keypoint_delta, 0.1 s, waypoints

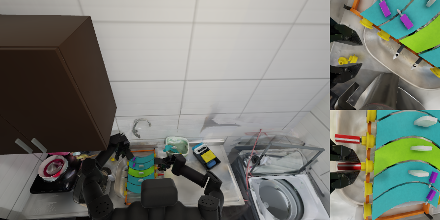R -14 1307 555, -41 91 12, -9 -17 98, 17. L -362 1244 609, -31 95 -10, -73 -30 -61, 42. Camera 1352, 2 72 70, 100 -3 0

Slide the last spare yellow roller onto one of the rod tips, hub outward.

R500500499498498517501504484 L461534510446471572466489545
